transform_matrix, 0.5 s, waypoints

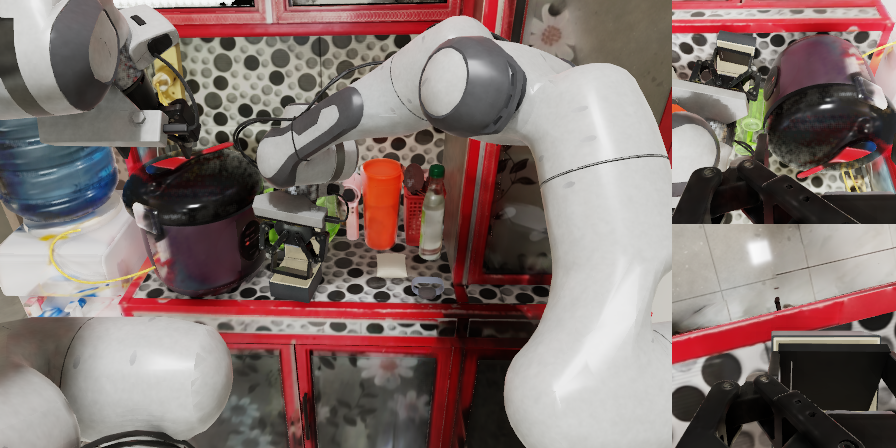R 528 153 61, -21 12 -97, 24 97 7, 75. L 354 300 408, 50 0 -87, 1 100 1, 88. Camera -317 -1 714, 84 6 -53, 5 -100 -3
right matrix: -0.948 0.237 -0.214 0.528 0.215 0.969 0.122 0.153 0.236 0.070 -0.969 0.061; gripper: 0.075
left matrix: -0.865 0.010 0.502 0.354 0.011 1.000 0.000 0.300 -0.502 0.005 -0.865 0.408; gripper: 0.088

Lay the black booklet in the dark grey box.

right matrix: -0.948 0.246 -0.202 0.545 0.241 0.969 0.050 0.153 0.208 -0.001 -0.978 0.047; gripper: 0.035
